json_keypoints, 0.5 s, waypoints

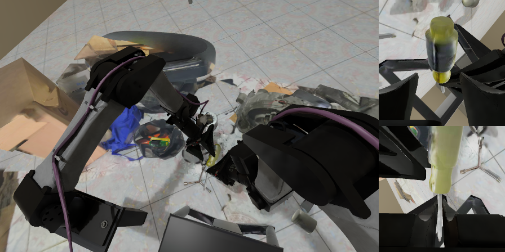R 229 45 202, 31 68 -67, -17 -65 -74, 6. L 286 72 194, -26 -73 -63, 17 -68 71, 64. Camera 83 -15 821, 43 27 -86, 29 -94 -15
{"right": {"points": [192.8, -36.5, 282.0, 231.7, 53.3, 211.4, 227.2, 36.1, 191.9]}, "left": {"points": [317.3, 159.3, 270.1, 292.8, 43.6, 223.7, 278.3, 100.6, 164.3]}}

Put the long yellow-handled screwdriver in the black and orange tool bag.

{"right": {"points": [192.7, -36.5, 282.0, 231.2, 51.2, 209.0, 227.7, 38.2, 194.2]}, "left": {"points": [319.1, 134.8, 252.7, 295.0, 19.7, 204.7, 281.8, 77.4, 145.7]}}
